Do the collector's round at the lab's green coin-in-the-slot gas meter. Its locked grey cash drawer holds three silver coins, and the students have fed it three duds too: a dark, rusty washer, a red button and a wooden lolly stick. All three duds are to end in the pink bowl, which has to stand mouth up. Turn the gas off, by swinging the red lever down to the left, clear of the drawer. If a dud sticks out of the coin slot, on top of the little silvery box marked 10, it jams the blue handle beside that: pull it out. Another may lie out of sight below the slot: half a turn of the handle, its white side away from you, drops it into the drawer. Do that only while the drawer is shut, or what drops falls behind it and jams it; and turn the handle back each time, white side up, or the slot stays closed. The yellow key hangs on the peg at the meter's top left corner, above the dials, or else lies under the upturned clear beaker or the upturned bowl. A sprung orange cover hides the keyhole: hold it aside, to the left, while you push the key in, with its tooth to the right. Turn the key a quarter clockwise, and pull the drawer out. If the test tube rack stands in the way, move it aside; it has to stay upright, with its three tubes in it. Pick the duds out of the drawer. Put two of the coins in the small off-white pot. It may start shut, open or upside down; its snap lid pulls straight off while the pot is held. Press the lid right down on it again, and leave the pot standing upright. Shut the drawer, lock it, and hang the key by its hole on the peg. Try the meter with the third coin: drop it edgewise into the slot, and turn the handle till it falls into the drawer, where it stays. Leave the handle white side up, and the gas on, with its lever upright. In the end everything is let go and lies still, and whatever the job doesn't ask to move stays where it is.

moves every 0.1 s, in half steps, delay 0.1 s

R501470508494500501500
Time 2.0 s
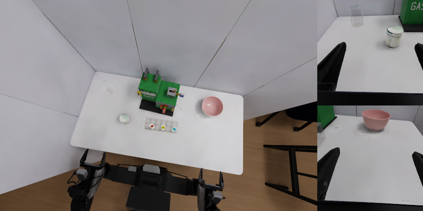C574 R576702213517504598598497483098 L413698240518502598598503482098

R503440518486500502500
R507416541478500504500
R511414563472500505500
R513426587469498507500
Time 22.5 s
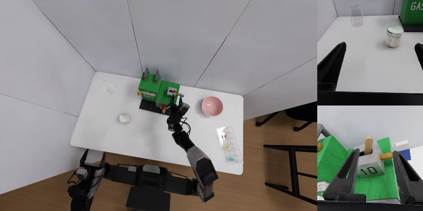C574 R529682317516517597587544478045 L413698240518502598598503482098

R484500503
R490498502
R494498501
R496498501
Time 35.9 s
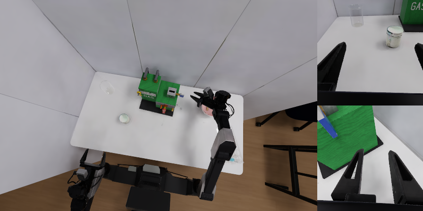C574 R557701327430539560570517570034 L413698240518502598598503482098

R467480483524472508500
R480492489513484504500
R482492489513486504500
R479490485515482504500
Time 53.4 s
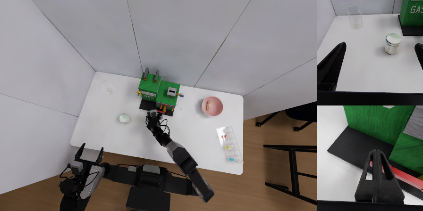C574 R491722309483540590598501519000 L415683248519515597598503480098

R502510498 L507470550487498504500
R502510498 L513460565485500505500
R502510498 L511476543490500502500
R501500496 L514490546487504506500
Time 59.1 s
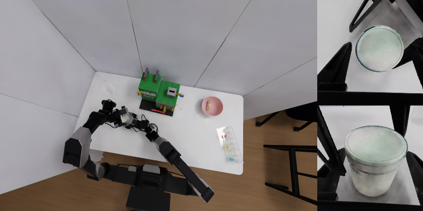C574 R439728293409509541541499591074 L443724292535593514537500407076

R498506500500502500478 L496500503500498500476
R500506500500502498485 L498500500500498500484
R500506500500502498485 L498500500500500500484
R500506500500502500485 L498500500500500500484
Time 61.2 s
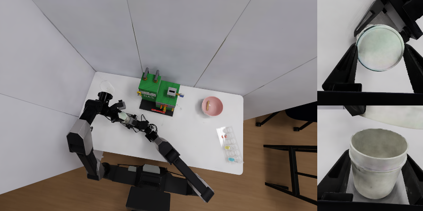C574 R438728293409505541541498591060 L442715293542590495536478409062

R502528498493500495490 L499494504
R502526498493500495490
R502526498493500495490
R502526498493500495490
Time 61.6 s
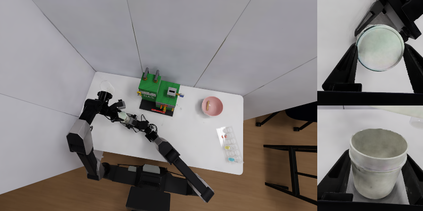C574 R438728293409505541541498591060 L442714293542590495536478409062

R502526498493500495490
R502526498493500495490
R502526498493500495490
R502526498493500495490
R502512498493500495490 L477498498503486504490
R502496498493500495490 L457496497505472507490
R502498498493500497490 L444498491508464509490
L443500489510464510490
L444510481510466510490
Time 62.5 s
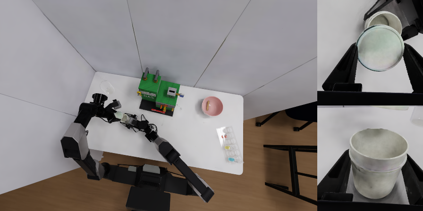C574 R438728293409508541541499591060 L434715293538592505554483417062

L445516477510466508490
R502500498498500498530 L446520471509464507490
R502500498498500500530 L448524466511464506490
R523486490499500496522 L449532462511464506490
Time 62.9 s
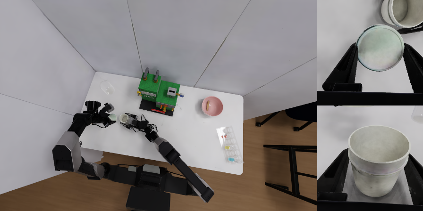C574 R438730292409510541541500591076 L424719289529594520573491432062

R544468482499500492505 L450536460509464507490
R559452480496502489500 L461544462507472505490
R564432481498504490500 L470550469507478503490
R554412485499512494500 L484550478504486501490
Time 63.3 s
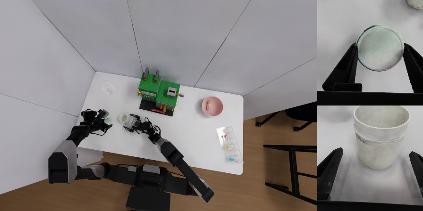C574 R447732288411521541542502591090 L415727283520593531586498450062

R545400488499522494500 L491546485502494502490
R527408493502518498500 L497532494
R524408484502516500500 L499534496
R533416482500522498500 L500536498
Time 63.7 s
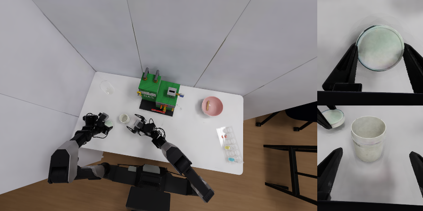C574 R455721287419528551553501585090 L413734282518592534588500453062

R533422478500520498500 L499536496
R535414478502520502500 L499522496498498500517
R539424477502518500500 L500508498498498500517
R537436477502516500500 L502504498498500500514
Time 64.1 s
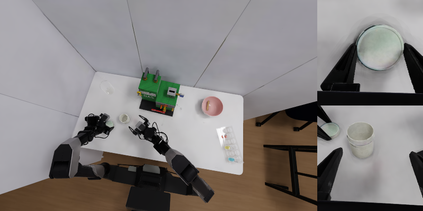C574 R463712284429533562566501575090 L413739282518592534589500454070

R529440481502512502500
R514456485502506502500
R512464490502506502500
R514470489502506502500
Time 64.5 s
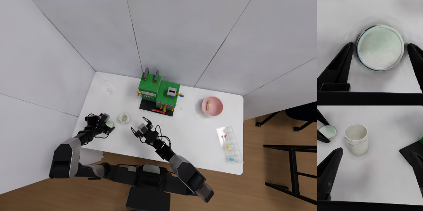C574 R468705281434534567572500570090 L413739282518592534589500454078

R516474489502506500500
R513472492502506502500
R511474492
R508476490502504502500
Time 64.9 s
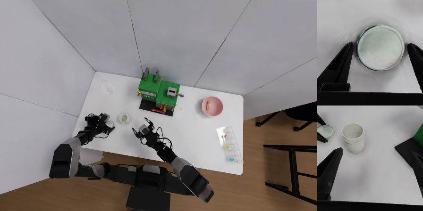C574 R471703280438535570575500567090 L413739282518592534589500454078

R511476492
R507476493502504502500
R505480495
R499484496
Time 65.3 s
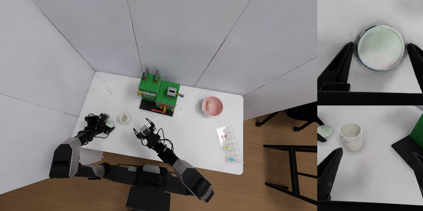C574 R473701279440536572577499564090 L413739282518592534589500454078

R500486498
R500488498
R500488500
R498490500
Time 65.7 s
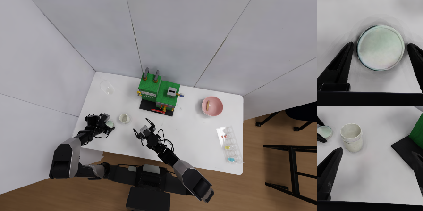C574 R473701278440535572577499564090 L413739282518592534589500454078

R498494500
R500496500
hold
hold
hold
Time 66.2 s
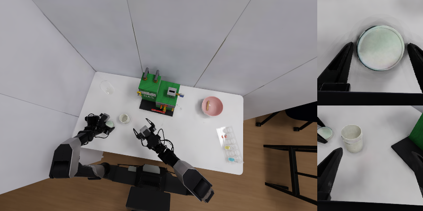C574 R473700278440535572577499564090 L413739282518592534589500454078

hold
L499488496
L499474496
L498456500502500502500
L497442509509500503500
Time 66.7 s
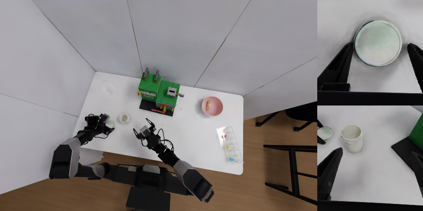C574 R473700278440535572577499564090 L413738280517594531589498454078

L499444541520500509496
L499454565527500518500
L506466560525502514500
R520498511497500496500 L514468556524502512495
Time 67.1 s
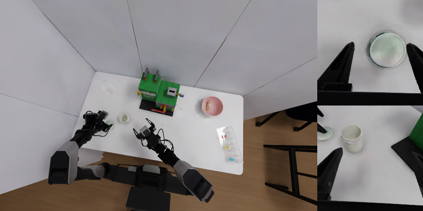C574 R473700278440535572577499564090 L412729287510591541589511455075

R540496521495502493500 L515464564529498515495
R543492525495504493500 L516466558526500512500
R553484527493506493490 L523468553524500510495
R565484525490504492490 L524466557526498510495
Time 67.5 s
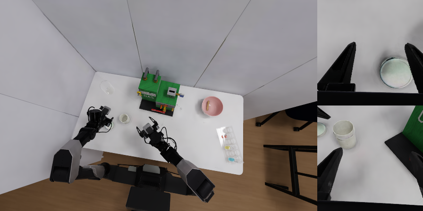C574 R479700281442540571577499563088 L414724298500583555588526460070

R572482530490506490494 L532464557528500509500
R578480527490508492492 L536464555530498507495
R579480521488506492493 L542462554529496505495
R578480517488506492500 L543464551527498505500
